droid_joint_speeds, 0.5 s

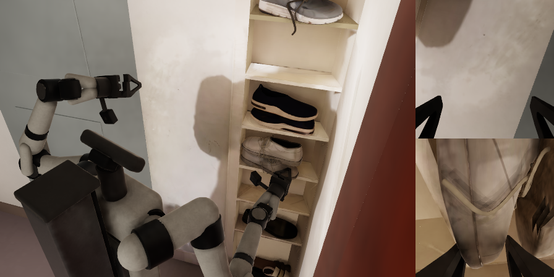R joints 4 23 -11 -111 -68 11 -2, 647 -186 -170, 100 8 4, -4 -9 100, 39. L joints 15 71 113 -138 25 -47 -92, 320 256 199, 93 1 -36, -13 94 -31, 89. Torso joints 481. Base. Camera -313 -544 736, 63 49 -60, 61 -79 0

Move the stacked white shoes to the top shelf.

[0.00, 0.01, 0.00, -0.01, 0.01, 0.00, 0.00, 1.00, 0.00, 0.00, 0.00, 0.00, 0.00, 0.00, 0.00, 0.01, 0.000, 0.000, 0.000, 0.000]
